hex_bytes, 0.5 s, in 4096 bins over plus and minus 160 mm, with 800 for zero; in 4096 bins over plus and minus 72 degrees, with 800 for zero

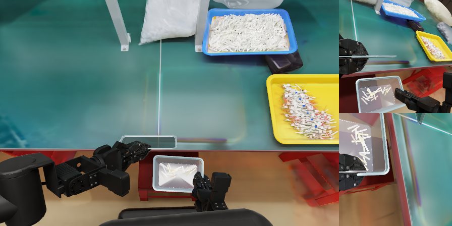R 91 885 89, -13 76 63, 98 21 -5, 5. L -85 719 155, 66 63 42, 0 56 -83, 5. Camera 847, -2 94 35, 100 2 0

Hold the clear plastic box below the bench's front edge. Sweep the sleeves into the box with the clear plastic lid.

C0F7E04FD7FF7F77FEFFF3A092669CAAD7F6A42FFF
